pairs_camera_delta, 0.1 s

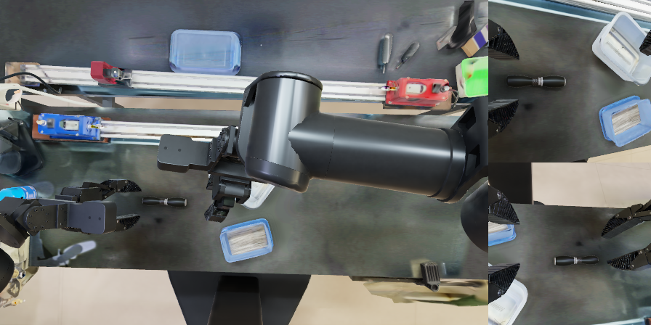R -62 76 712, -32 40 86, 4 -90 43, 48. L -239 88 775, 46 3 89, -3 100 -1, 49. Camera 861, -1 -1 -100

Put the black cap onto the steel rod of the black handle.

R: position x=+0 y=+0 z=+0 grip=+1 | L: position x=-2 y=+2 z=-3 rotation rx=-0.1 ry=-0.2 rz=+0.2 grip=+1
